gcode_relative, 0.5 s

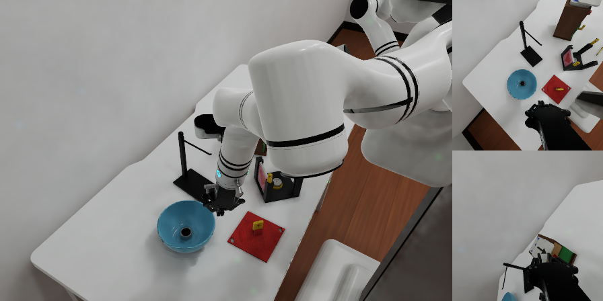R 351 -149 216, 89 17 -43, -24 -64 -73, 23. L 295 295 186, 20 -7 -98, -73 -68 -10, 3. Camera 53 686 799, 37 -63 -68, -85 -52 1

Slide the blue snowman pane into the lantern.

T1 G91 G1 X2.6 Y-5.4 Z-32.1 A37.3 B-13.4 C-3.2 S22.2
